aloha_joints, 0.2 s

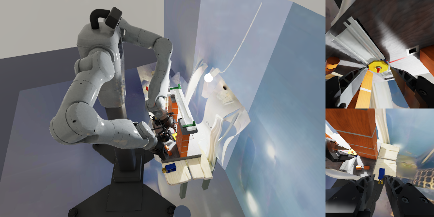R joints -67 2 13 -123 74 11 -16, 281 -289 166, 47 22 -85, 41 -91 -1, 24. L joints 13 -100 59 -84 34 25 -38, 343 -73 53, 47 -17 -86, 33 94 -1, 60. Camera 272 -894 1058, -1 73 -69, 100 1 0
[0.229, -1.744, 1.033, -1.470, 0.594, 0.430, -0.670, 0.76, -1.172, 0.029, 0.230, -2.155, 1.289, 0.189, -0.277, 0.30]

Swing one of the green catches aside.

[0.131, -1.738, 0.990, -1.614, 0.564, 0.452, -0.751, 0.28, -1.076, 0.081, 0.335, -2.262, 1.379, 0.354, -0.253, 0.29]
